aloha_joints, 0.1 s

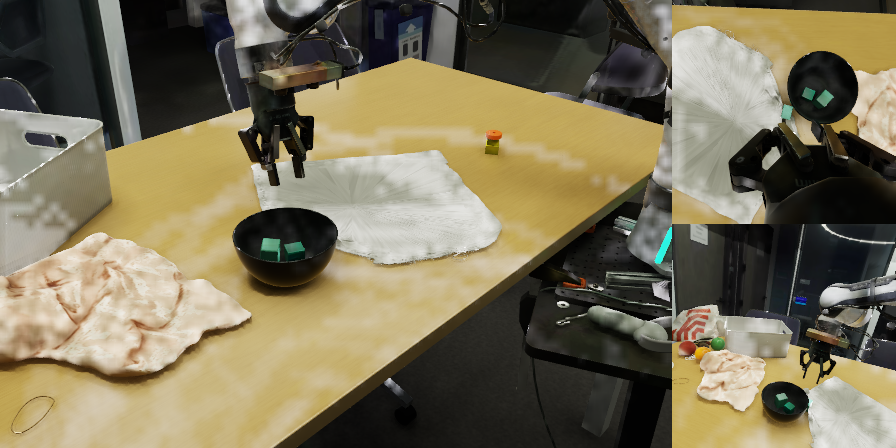R joints 16 42 9 -71 9 102 45, 617 327 120, -28 19 -94, 42 91 6, 48. Camera 122 1175 606, 37 -78 -51, -90 -43 0
[0.281, 0.731, 0.160, -1.240, 0.150, 1.787, 0.780, 0.55]

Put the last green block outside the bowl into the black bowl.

[0.219, 0.726, 0.153, -1.311, 0.266, 1.797, 0.895, 0.55]
